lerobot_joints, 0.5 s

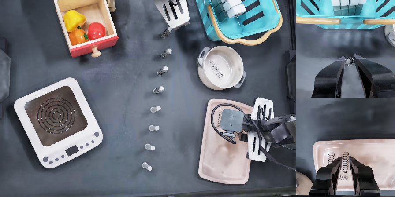R joints 27 3 41 0 45 40, -136 -216 20, 1 -1 -100, -97 23 -1, 14. L joints 20 15 17 -2 20 1, 171 -21 103, 20 -59 -78, -94 -34 1, 13. Camera -120 202 715, 10 -22 -97, -3 -97 22
{"right_j1.pos": 26.8, "right_j2.pos": 2.8, "right_j3.pos": 41.0, "right_j4.pos": 0.4, "right_j5.pos": 45.5, "right_j6.pos": 40.3, "right_grip.pos": 23, "left_j1.pos": 20.5, "left_j2.pos": 14.6, "left_j3.pos": 17.3, "left_j4.pos": -2.3, "left_j5.pos": 19.5, "left_j6.pos": 1.4, "left_grip.pos": 22}

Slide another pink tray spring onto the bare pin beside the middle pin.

{"right_j1.pos": 26.8, "right_j2.pos": 2.8, "right_j3.pos": 41.0, "right_j4.pos": 0.4, "right_j5.pos": 45.5, "right_j6.pos": 40.3, "right_grip.pos": 0, "left_j1.pos": 20.5, "left_j2.pos": 15.3, "left_j3.pos": 17.1, "left_j4.pos": -1.6, "left_j5.pos": 19.9, "left_j6.pos": 1.0, "left_grip.pos": 0}
